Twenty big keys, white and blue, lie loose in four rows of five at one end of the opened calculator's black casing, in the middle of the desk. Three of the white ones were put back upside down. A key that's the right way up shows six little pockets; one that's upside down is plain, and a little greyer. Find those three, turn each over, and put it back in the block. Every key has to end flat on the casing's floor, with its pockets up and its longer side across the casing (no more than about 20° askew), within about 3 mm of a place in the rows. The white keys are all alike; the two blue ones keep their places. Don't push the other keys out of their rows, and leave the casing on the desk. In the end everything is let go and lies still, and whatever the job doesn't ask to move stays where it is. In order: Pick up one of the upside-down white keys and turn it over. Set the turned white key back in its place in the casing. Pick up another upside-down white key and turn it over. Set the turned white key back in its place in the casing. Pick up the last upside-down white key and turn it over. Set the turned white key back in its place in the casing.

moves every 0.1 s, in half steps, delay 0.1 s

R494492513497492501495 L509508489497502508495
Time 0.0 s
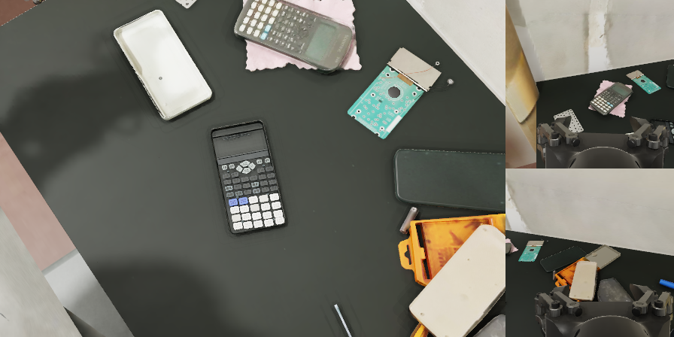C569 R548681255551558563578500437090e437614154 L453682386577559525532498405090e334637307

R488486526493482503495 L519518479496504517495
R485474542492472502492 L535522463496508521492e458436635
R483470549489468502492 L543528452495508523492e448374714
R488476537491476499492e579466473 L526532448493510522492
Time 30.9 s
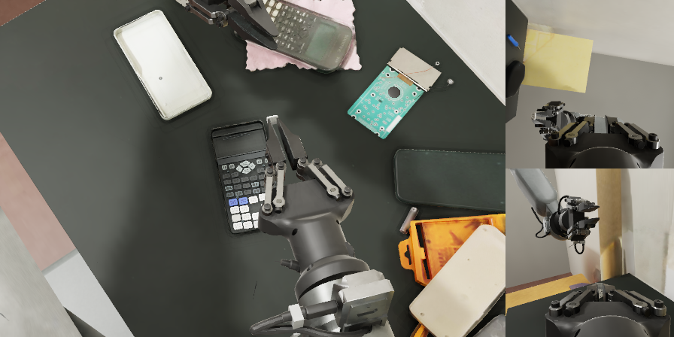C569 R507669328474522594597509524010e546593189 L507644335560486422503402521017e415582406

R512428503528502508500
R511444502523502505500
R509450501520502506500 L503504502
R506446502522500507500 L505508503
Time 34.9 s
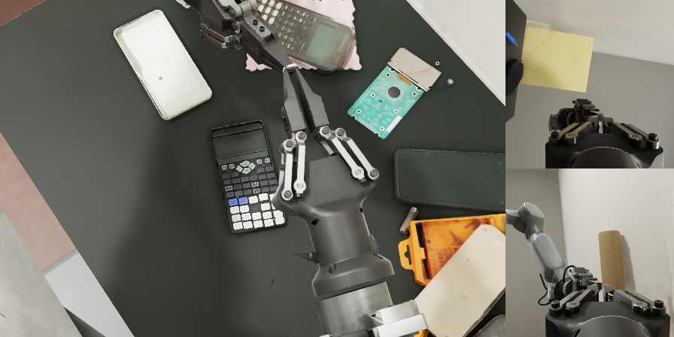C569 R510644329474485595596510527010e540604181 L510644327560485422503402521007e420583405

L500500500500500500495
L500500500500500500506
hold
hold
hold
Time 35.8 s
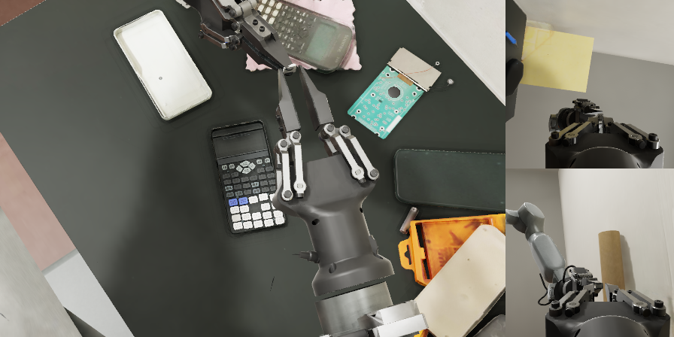C569 R510644329474485595596510527019e540604181 L510644327560485422503402521007e420583405

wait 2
R503498492 L498504506
R506496487 L497508512
R516492482 L492524516508502503500
R522488481 L490538515518502505500
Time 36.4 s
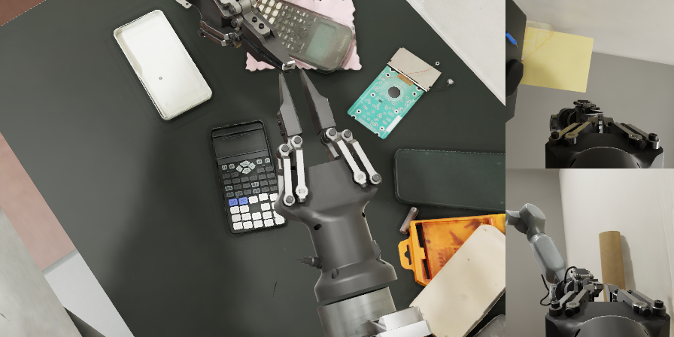C569 R510644327474484595596510528019e539603180 L510645328560486421504402520007e420582405

R530486486 L491552513530502505500
R534484491e480498475 L492560509536502507500
R534482491e479500477 L491564503538504508500
R535484489 L489562498536504507500
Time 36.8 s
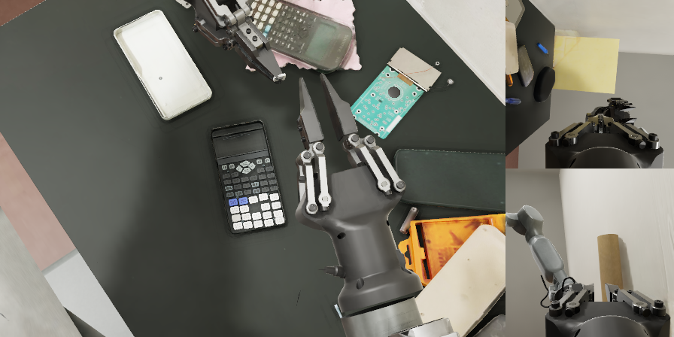C569 R515640325474484595595510528019e536601176 L508657331559507420509400498007e419579405

R523494494 L491562496536504507500e492484497
R511498498 L490562494538506508500e491486499
L494556491536504507500
L495556490536504507500
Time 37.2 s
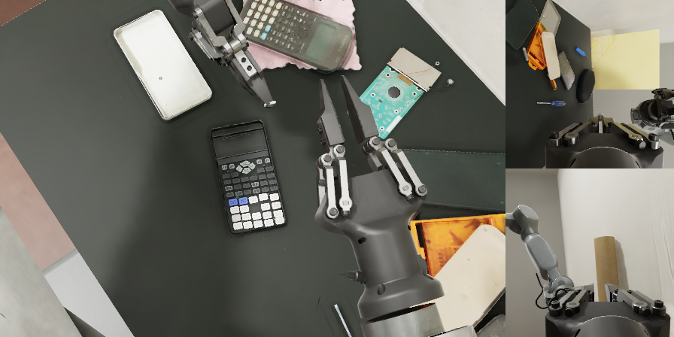C569 R518639323474484595596510527019e534601173 L507671331556532424514405471007e419575404

L490560489536506507500
L490560489536506507500
L490562489538504508500e522492495
L491560487538504508500e525498495
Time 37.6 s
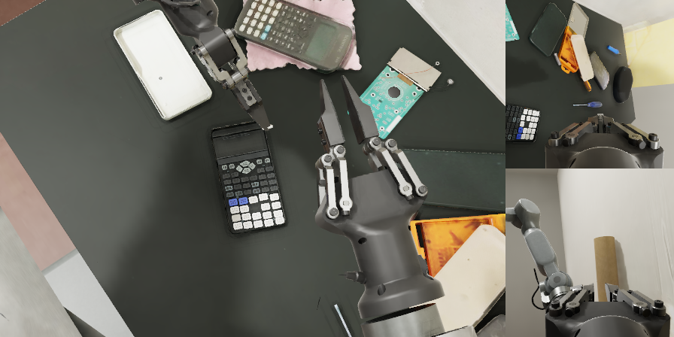C569 R519639323474485595596510527019e534601173 L506685330552555435518418445007e424571402

L492556483534506506500
Re494510494 L491560480533506507500
Re493510493 L491562485535506508500
L492562483535506508500
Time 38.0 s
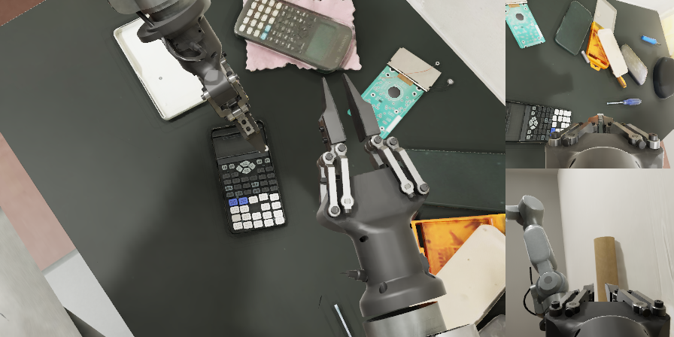C569 R519638324475484595596510527019e533602173 L505700329546575454520440423007e435571399

L492562483535504508500e569520478
L490562482535504508500e571530474
L491560480535506508500
L492562483535506508500
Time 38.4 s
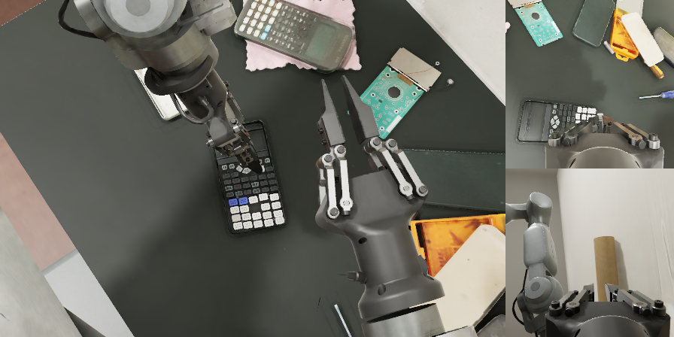C569 R519639323474484595596510527019e533602173 L504712328542587473521461410007e448574394

L494562484535506508500
L496560488533504507500e568564461
L499536490519502503500e526556488
L499532490515502503500
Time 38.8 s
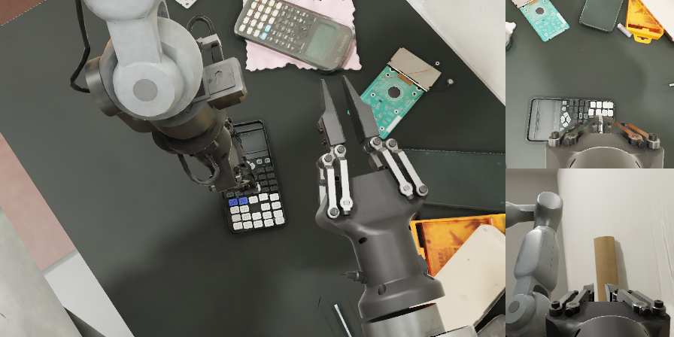C569 R519639323474485595596510527019e533602173 L502723326536593493520486403007e465582385

L504534498519502503500
L502530494515502503500e513554491
L501524498511502502500e490556512
Re493510496 L499522497506500502500
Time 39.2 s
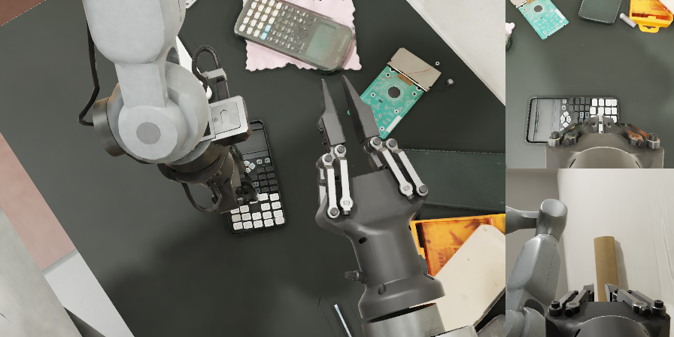C569 R519639323474485595596510527019e533602173 L502729326534594504518498402007e469591382

Re493510496 L503512495
L504510498e484532514
L503510499e475538520
L498514499
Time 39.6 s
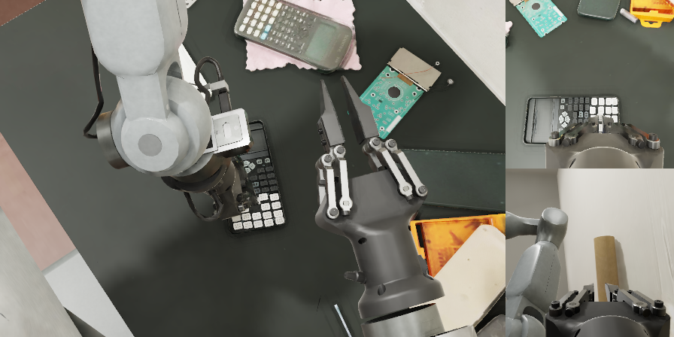C569 R519639323474485595596510527019e532603172 L502733326534594506518500402007e467598384

L501508498
L502508501
L503510499e481530511
L502510501e476534515
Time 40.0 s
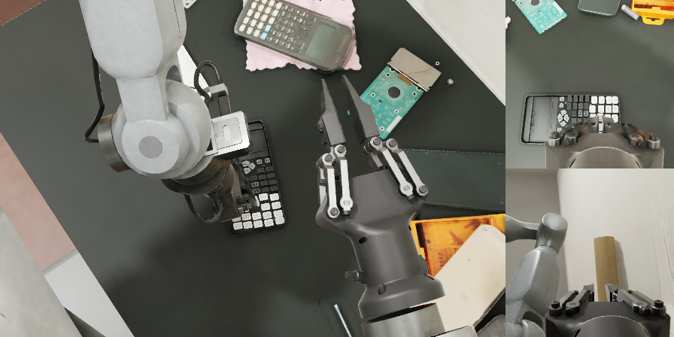C569 R519639323475484595596510527019e532603172 L502734325534594506518500402007e465601385

L500508500
hold
hold
hold
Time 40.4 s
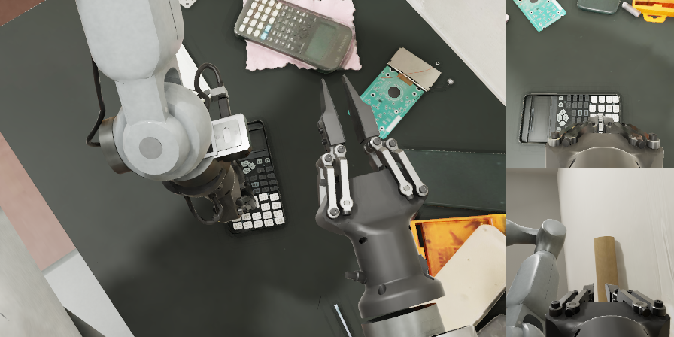C569 R519639323474484595596510527019e532603172 L502735325534594506518500402007e462605387

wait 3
L500500500500500500509
L498502499
L498504499
Le488518507
Le486518507
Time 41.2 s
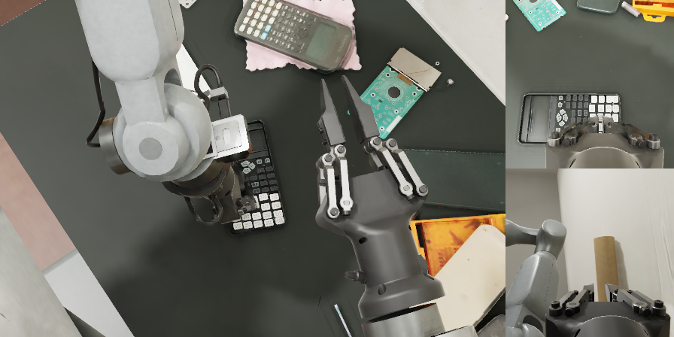C569 R519639323474485595596510527019e532603172 L502736325534594506518500402008e462605387

L499502497
hold
hold
hold
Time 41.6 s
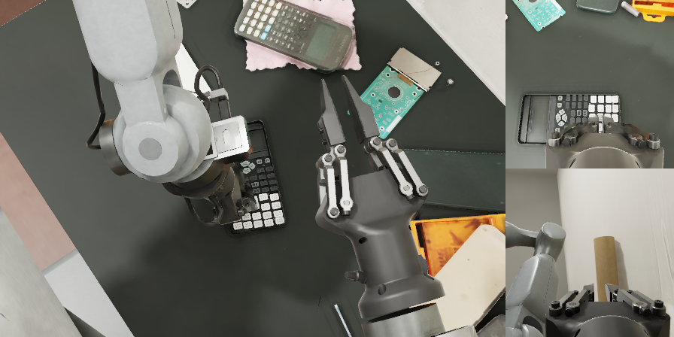C569 R519639323474485595596510527019e532603172 L502736325534594506518499402008e461607388

hold
L499502502502500501514
L499502502502500501507
L500500500
hold
